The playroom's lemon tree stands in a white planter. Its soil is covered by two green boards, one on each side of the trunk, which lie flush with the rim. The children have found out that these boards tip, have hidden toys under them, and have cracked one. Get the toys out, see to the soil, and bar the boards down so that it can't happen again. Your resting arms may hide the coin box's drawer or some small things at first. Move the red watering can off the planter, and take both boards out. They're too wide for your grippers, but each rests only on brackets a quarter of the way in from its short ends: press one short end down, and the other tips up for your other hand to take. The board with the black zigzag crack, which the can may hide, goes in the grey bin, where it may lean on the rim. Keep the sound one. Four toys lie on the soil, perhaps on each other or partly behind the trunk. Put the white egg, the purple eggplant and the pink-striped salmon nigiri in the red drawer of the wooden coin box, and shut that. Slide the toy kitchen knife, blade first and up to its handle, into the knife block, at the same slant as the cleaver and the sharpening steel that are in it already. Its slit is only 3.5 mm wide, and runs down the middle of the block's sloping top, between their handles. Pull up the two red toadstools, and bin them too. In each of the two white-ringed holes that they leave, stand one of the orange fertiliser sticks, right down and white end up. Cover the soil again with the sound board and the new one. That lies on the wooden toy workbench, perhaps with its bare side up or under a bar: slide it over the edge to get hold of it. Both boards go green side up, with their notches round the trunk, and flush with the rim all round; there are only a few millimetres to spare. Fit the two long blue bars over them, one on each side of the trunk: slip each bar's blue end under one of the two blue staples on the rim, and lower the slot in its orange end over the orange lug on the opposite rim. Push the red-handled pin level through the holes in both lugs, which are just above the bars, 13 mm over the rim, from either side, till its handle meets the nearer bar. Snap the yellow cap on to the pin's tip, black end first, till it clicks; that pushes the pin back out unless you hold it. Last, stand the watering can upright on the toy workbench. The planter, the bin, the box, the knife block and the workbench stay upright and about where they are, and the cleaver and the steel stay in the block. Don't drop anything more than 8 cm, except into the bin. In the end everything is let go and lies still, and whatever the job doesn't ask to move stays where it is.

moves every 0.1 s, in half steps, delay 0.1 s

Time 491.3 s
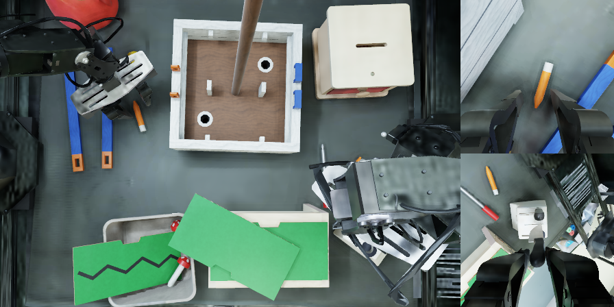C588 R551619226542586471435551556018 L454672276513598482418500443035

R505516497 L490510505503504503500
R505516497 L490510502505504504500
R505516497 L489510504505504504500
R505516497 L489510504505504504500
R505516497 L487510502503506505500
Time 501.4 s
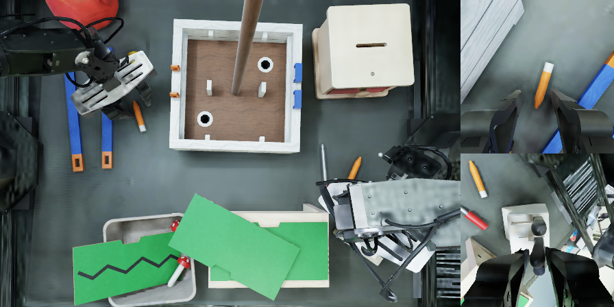C588 R558634221544585472436552556019 L454672276513598482418500443035

R508514494 L489510504505506504500
R507512495 L489510504503506505500
R504510495 L487510502502506504500
R505510494 L490508502503504503500
R507512495 L490510505505504504500
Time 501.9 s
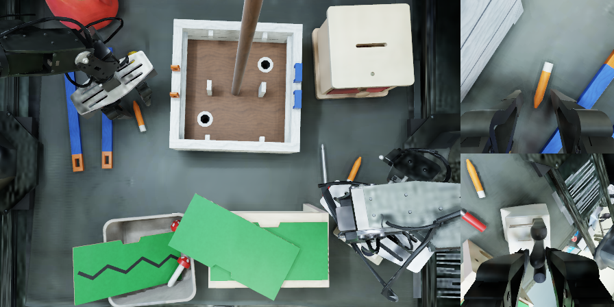C588 R559637220543585471436552556019 L454672276512598482418500443035

R508516494 L489510504505504504500
R511518493 L490510502505506504500
R511520493 L489510504503504503500
R511520493 L489510504502504504500
R511518493 L489510504503504505500
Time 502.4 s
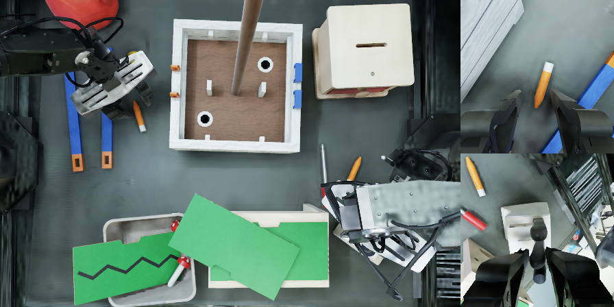C588 R560637220542586471435551557019 L454672276513598482418500443035

R510516495 L487510502505506504500
R510514495 L489510504505506504500
R510512495 L489510504505506504500
R508512494 L489510504502506504500
R508512494 L490508502503504503500
R508512494 L490510502505504504500
R508512494 L489510504505504504500
R508512497 L489510504505506504500
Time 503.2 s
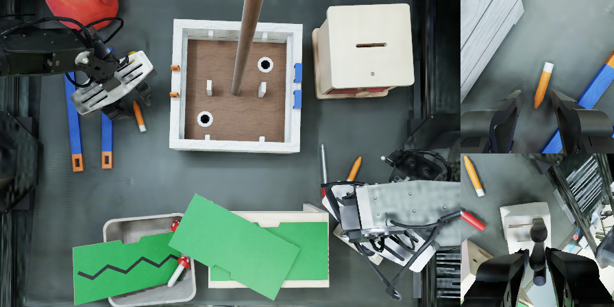C588 R560638220542586470435551557019 L454672276513598482418500443035

R508512497 L489510504502506504500
R508512497 L489510504502506504500
R508512497 L490510505505504504500
R508512497 L490510505505504504500
R508510497 L490510505505504504500
R507510495 L488512505503504503500
R508510497 L485516508503504503500
R508512497 L481518507505504504500
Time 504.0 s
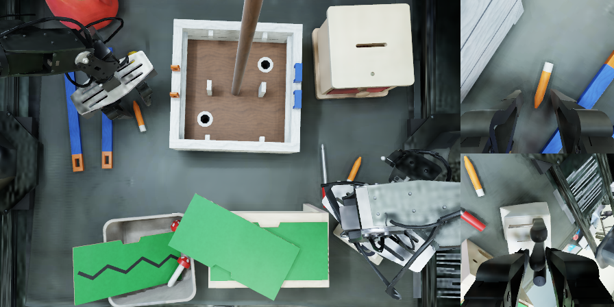C588 R560638219542586470435551557019 L454672276513598482418501443035

R507512495 L482518506503504505500
R507510495 L484516507503504505500
R508512497 L487510502503504505500
R508512497 L493504502503504505500
R508510497 L493504502502504504500
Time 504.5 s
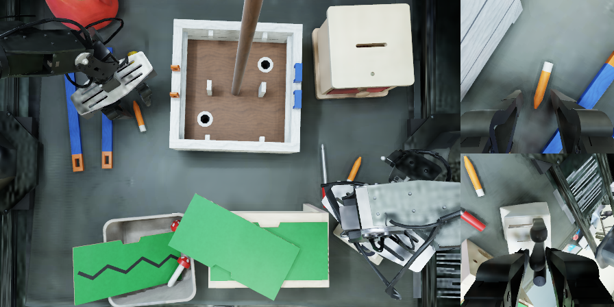C588 R560638219542586470435551557019 L454673276513598483418500443035

R507510495 L493504505503504503500
R508512497 L495504506504504501500
R507510495 L495506506506504502500
R508510497 L495506506505506504500
R508510497 L495504506503506503500
R508510497 L495506506504506501500
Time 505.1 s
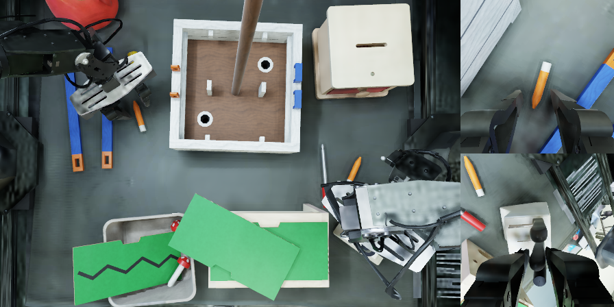C588 R560638219542586470435551557019 L453673276512598482418499443035

R508512497 L495506506504504501500
R507510495 L495506506506504502500
R510510495 L495506506506504502500
R508512497 L492506506503506503500
R508512497 L493506505503506503500
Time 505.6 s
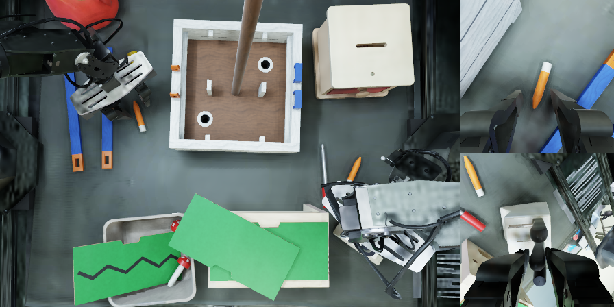C588 R560638219542586470435551557019 L454673276512598482418500442035

R508510497 L493506505503506503500
R507510495 L495506506506504502500
R508510497 L492510509506504502500
R508510497 L492512512504504501500
R508512497 L491512511503506503500
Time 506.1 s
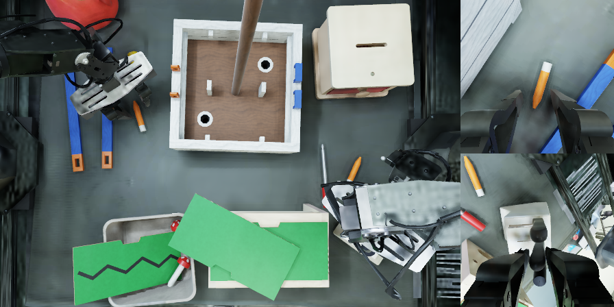C588 R560638219542586470435551557019 L454673276512598482418500443035

R508510497 L488512508505506504500
R508510497 L489512509505504504500
R508510497 L492506506
R508512497 L493504502
R508512497 L493504502503504503500
R507510495 L493504505
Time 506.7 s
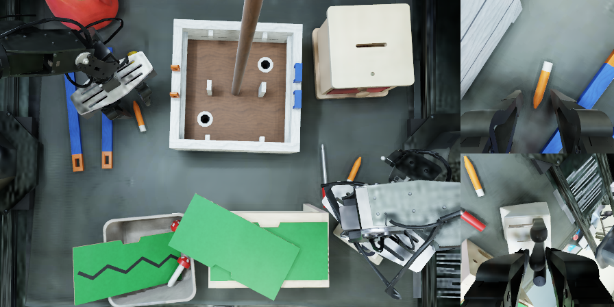C588 R560638219542586470435551557019 L454673276512598482418500443035

R507510495 L493504505503504503500
R508512497 L492506503505504504500
R508512497 L493504505505504504500
R507510495 L495504506504504501500
R508510497 L493506505504506501500
R508512497 L495504506504506501500
R508510497 L495504506504506501500
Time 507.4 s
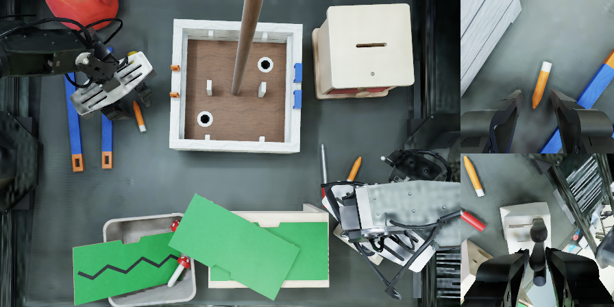C588 R560638219542586470435551557019 L454673276512598482418499443035

R508510497 L495504506504504501500
R508510497 L495504506506504502500
R507510495 L493504505503504503500
R508512497 L493504505503506503500
R508510497503498497514 L493506505504506501465
R508510497501498498511 L495506506506504502465
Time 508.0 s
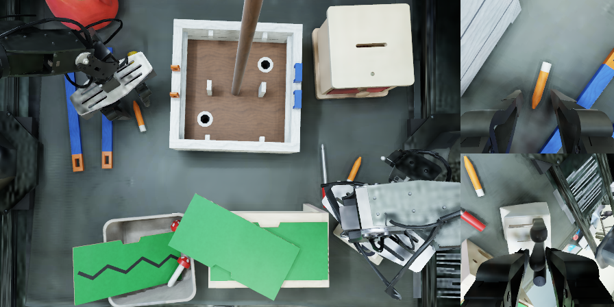C588 R560638219542586471435551557021 L453673276512598482418499443028

R505508497500498497506 L493506508506504502479
L495504506504506501490
L495504506504506501490
L495504506504506501490
R489482507 L492482509504506501490
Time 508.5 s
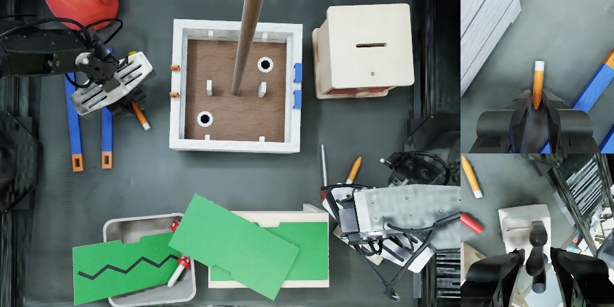C588 R561639219543586472435551556029 L453673276512598482418499443011

R480462514500502500500 L488460514506504502490
R467446520 L489436519504504501490
R462440523 L489424525
R463446521501506508500 L504424517497496497490
R465454520501508511500 L520426507491490495490
